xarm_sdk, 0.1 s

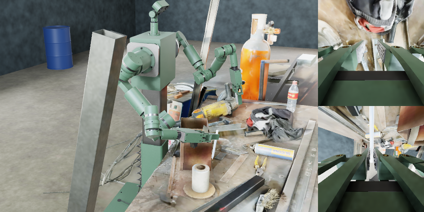R 506 -475 251, 57 77 -28, -82 57 -10, 8. L 536 220 191, 18 9 -98, 47 -88 0, 32. Base. Camera 717 -1845 892, -31 89 -34, 95 33 0
right.set_servo_cartesian([505.9, -474.7, 251.0, -160.9, 72.5, -106.8])
right.set_gripper_position(81)
left.set_servo_cartesian([536.2, 220.3, 190.6, 180.0, -11.7, 28.0])
left.set_gripper_position(317)
base.move(0.0, 0.0, 0.0)

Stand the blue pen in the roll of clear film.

right.set_servo_cartesian([477.5, -514.3, 255.7, -159.9, 82.6, -109.1])
right.set_gripper_position(64)
left.set_servo_cartesian([536.2, 220.2, 190.6, 179.9, -11.7, 28.1])
left.set_gripper_position(319)
